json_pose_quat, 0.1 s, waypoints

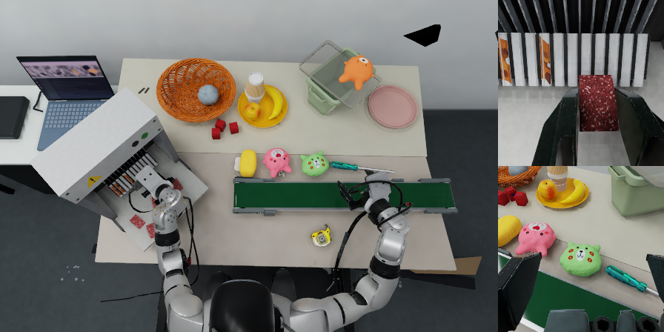R 351 -292 226, 84 34 -43, 38 -93 -1, 82. L 384 305 129, 59 63 -51, 73 -68 1, 25. Camera 79 -5 1034, 36 0 -93, 0 -100 0
{"right": {"position": [0.351, -0.292, 0.226], "rotation": [0.105, -0.830, -0.161, -0.523], "gripper": 0.082}, "left": {"position": [0.384, 0.305, 0.129], "rotation": [0.196, -0.794, -0.350, -0.457], "gripper": 0.025}}

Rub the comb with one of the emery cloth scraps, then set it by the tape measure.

{"right": {"position": [0.351, -0.293, 0.226], "rotation": [0.108, -0.829, -0.163, -0.523]}, "left": {"position": [0.422, 0.289, 0.127], "rotation": [0.204, -0.798, -0.349, -0.447], "gripper": 0.000}}
